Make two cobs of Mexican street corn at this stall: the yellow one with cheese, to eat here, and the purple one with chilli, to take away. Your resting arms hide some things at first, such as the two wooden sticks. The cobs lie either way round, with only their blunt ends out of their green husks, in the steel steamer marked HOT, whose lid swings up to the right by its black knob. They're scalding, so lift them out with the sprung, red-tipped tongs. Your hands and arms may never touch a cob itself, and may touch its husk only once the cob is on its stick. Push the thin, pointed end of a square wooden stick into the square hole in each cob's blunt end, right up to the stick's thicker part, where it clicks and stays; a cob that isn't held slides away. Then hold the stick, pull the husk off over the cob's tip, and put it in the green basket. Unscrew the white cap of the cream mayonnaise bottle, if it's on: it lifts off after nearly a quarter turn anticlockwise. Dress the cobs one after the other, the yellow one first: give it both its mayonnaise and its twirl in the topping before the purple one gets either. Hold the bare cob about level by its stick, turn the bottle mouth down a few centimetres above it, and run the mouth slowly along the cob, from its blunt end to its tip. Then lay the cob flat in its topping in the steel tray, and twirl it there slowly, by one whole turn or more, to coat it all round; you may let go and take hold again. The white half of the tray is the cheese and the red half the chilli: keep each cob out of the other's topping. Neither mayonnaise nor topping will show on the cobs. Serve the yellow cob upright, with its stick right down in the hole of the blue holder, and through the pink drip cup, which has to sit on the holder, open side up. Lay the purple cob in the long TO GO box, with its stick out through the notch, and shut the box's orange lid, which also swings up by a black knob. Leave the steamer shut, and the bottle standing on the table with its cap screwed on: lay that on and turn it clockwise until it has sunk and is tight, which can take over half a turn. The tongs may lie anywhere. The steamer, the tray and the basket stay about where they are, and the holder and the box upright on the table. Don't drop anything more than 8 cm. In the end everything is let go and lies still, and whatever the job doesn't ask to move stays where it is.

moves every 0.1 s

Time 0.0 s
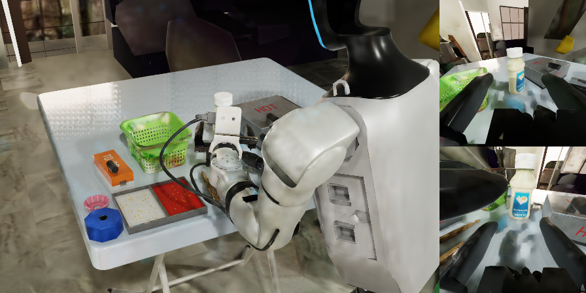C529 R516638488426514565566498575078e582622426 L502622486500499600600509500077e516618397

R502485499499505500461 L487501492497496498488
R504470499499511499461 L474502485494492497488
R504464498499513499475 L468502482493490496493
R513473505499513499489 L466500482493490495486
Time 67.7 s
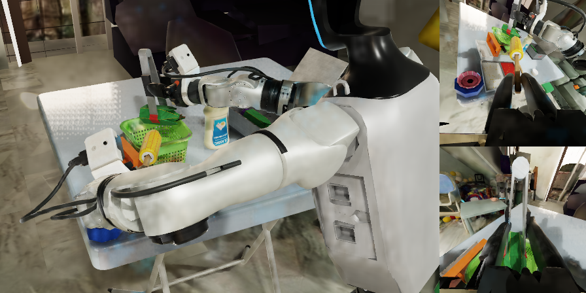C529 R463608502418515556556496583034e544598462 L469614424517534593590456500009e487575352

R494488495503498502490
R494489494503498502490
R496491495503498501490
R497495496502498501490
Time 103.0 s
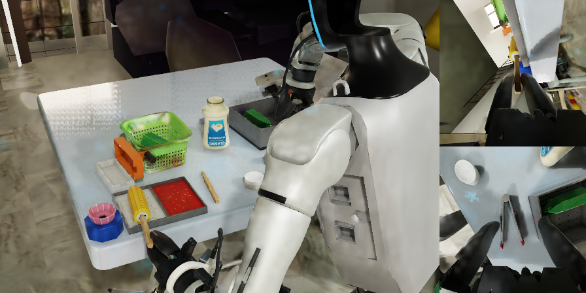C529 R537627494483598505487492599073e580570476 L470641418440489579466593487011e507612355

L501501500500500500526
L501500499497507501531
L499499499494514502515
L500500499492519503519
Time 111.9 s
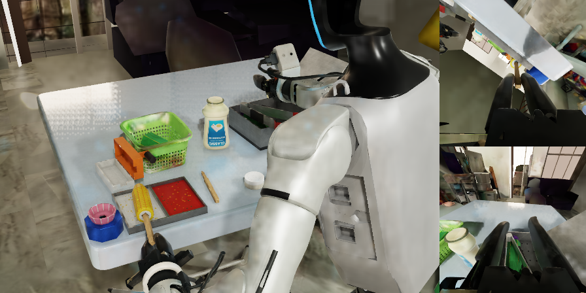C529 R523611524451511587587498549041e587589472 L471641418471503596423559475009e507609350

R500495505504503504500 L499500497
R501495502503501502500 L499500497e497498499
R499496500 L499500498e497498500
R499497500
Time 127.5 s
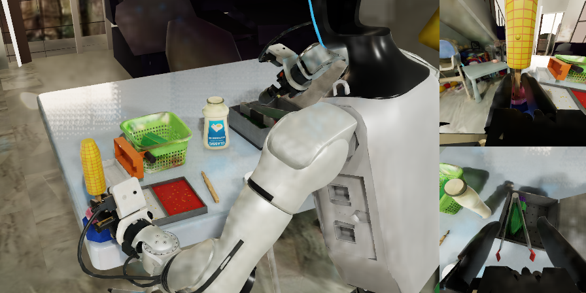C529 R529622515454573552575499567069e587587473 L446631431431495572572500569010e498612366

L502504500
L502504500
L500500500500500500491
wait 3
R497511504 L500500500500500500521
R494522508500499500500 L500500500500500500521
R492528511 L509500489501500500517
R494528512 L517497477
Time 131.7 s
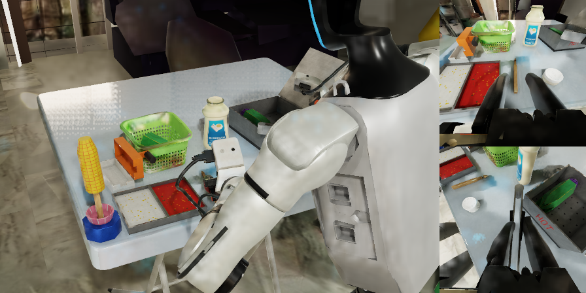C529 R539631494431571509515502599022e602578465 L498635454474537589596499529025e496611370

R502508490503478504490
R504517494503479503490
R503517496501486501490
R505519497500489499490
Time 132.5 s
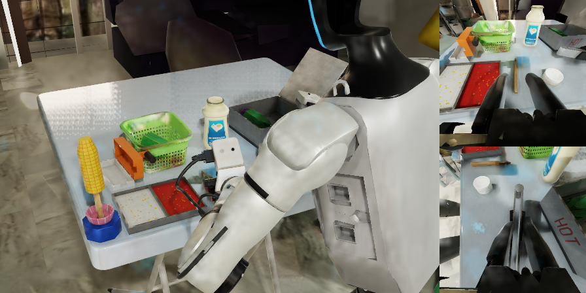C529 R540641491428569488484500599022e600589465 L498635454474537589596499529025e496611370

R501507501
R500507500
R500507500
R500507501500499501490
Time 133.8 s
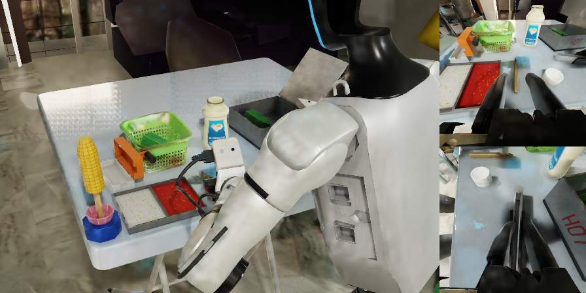C529 R541645491428568487481499598022e598592465 L498635454474537589596499529025e496611370

R500500500500500500540
R500500500500500500540
R499499500500500500537
R499499500500500500516
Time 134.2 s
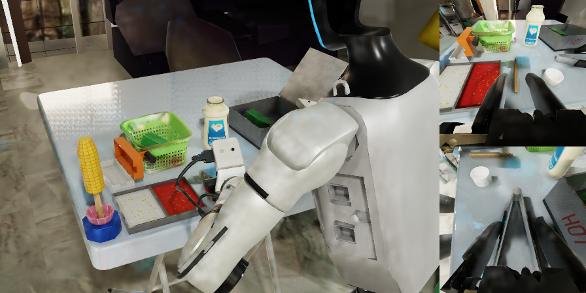C529 R541645491428568487481499598062e598592465 L498635454474537589596499529025e496611370

R500488500501500492500
R500476500502500485500
R500477500503500480500
R500487498503500480500
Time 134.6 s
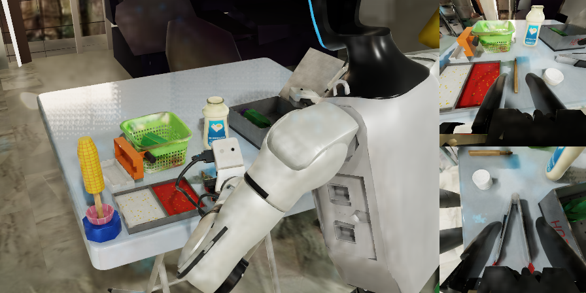C529 R540638492440579489480499598065e597583468 L498635454474537589596499529025e496611370

R503495499503501479500
R507498500503501477500
R509499501503501476500
R511500501503501476500
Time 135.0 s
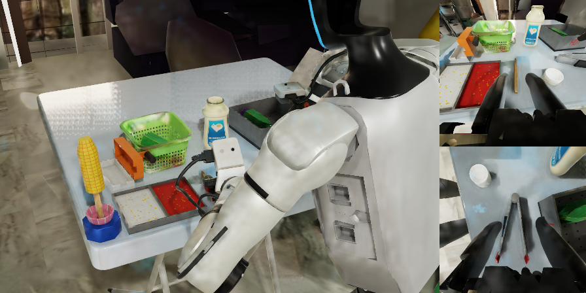C529 R539635492457590491479499598065e593580471 L498635454474537589596499529025e496611370

R512501500503502476505
R511500500504502476505
R511499501504502476500
R511499502504502476500
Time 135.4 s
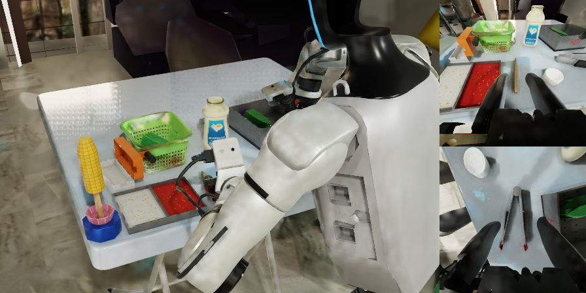C529 R540633491483598495479501598070e583580475 L498635454474537589596499529025e496611370

R511499503504502476500
R510498504505502476500
R510500504504502484500
R509502504503502491500
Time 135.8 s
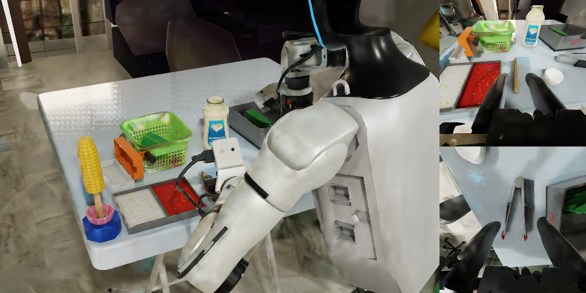C529 R541632491504600499479502598070e574578477 L498635454474537589596499529025e496611370

R506502504502502497500
R502499504
R500498504
R500498504
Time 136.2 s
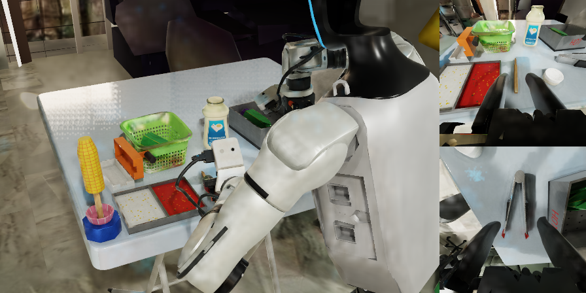C529 R543632491507600499480502598070e574578477 L498635454474537589596499529025e496611370

R500499503
R499499502
hold
hold
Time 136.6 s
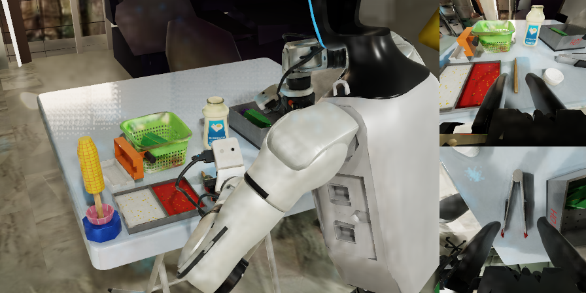C529 R543632492507600500481501598070e574579477 L498635454474537589596499529025e496611370

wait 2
R500515499
R501530497
R502537497500501500500
R500533499
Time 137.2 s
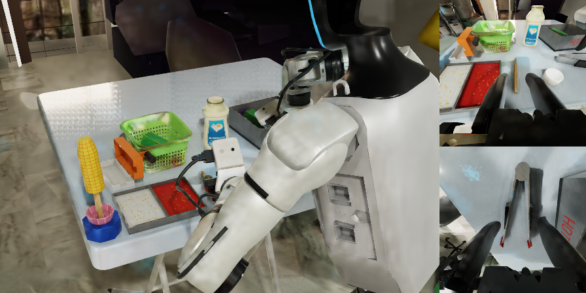C529 R543640491508600500481502598070e574583477 L498635454474537589596499529025e496611370

R499521500
R499511500
R499503500
R500502498
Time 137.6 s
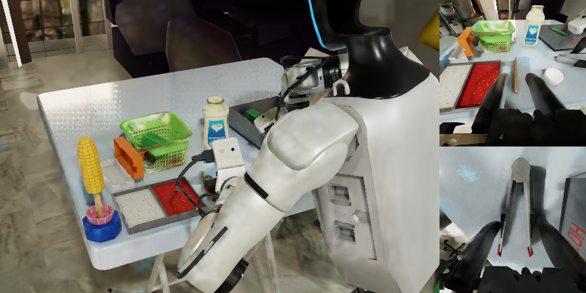C529 R543645492507600501482500598070e574587476 L498635454474537589596499529025e496611370

R501502498499499500470
R500502498499499500470
R500502498499499500482
R501501498
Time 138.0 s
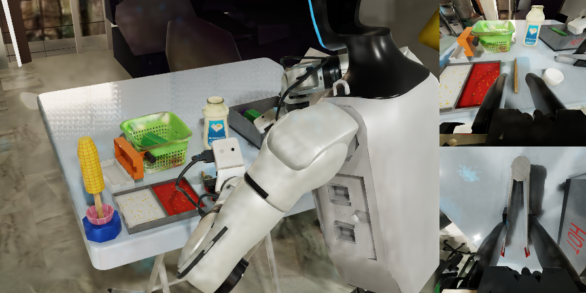C529 R543646491507600501482500598043e574587476 L498635454474537589596499529025e496611370

R501501498
R501501498
R501501498
R500486499
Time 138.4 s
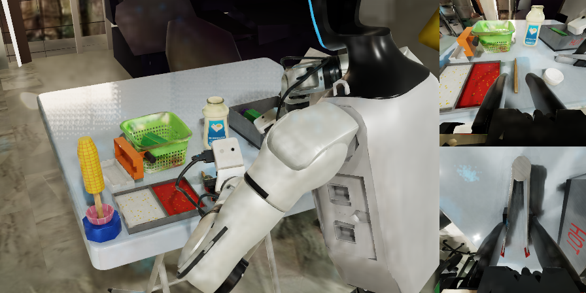C529 R543645491507600501481501598042e574586476 L498635454474537589596499529025e496611370

R500471499
R497464505503504505500
R494467509506509511500
R490470511508511517500
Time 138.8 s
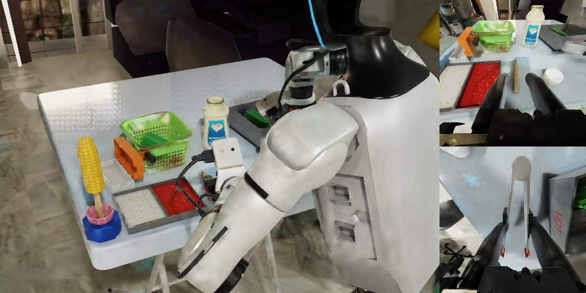C529 R542636492500600503486497599042e577582476 L498635454474537589596499529025e496611370

R487469515509512519500
R487469516510512520500
R486469517510512520500
R487470517511512520500
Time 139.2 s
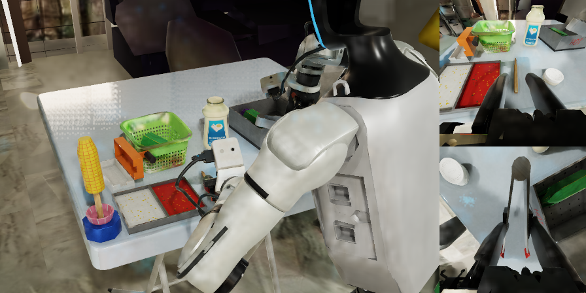C529 R539628496481597513502487599042e582583475 L498635454474537589596499529025e496611370

R487469518511512520500
R487472517511512520500
R487473518511512520500
R489475519511512520500
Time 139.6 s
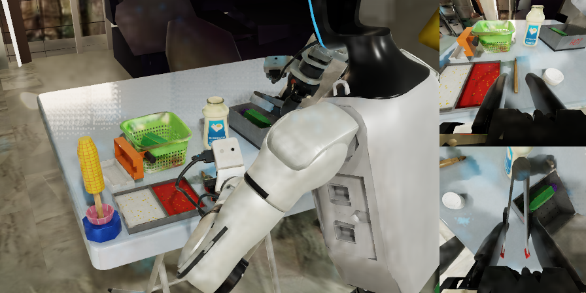C529 R536622500465590525517480596042e584587474 L498635454474537589596499529025e496611370

R490475519511513519500
R490477518510512519500
R490480515509511519500
R491483516510512519500
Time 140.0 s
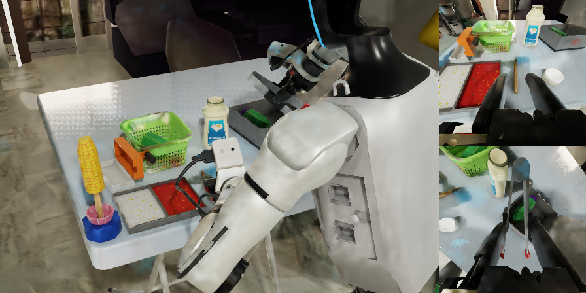C529 R532616505452578539535476590042e584593472 L498635454474537589596499529025e496611370

R492481518511512519500
R493482520512513518500
R494483520512513518500
R494486519512513518500
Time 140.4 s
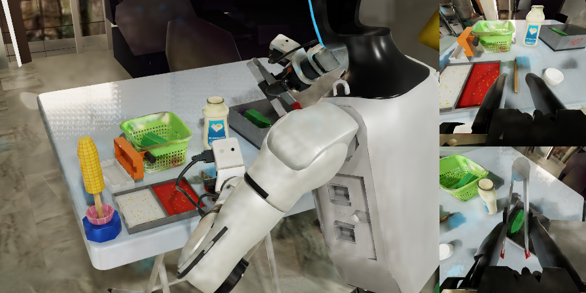C529 R529613511442560555555478581042e581603467 L498635454474537589596499529025e496611370

R494486520512513518500
R494487519512513518500e497517486
R493487519512512517500e497516485
R492490516511511518500
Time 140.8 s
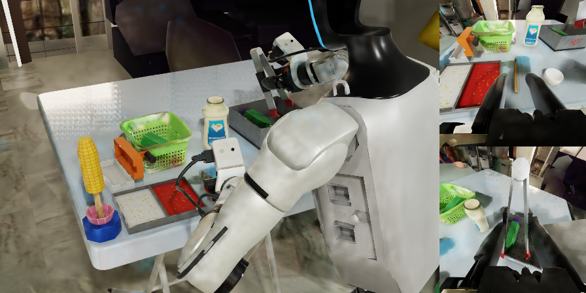C529 R527610517441541570570483569042e580610461 L498635454474537589596499529025e496611370

R490492516511511518500
R493494516511511516500
R493494513510509514500
R494495510509507511500
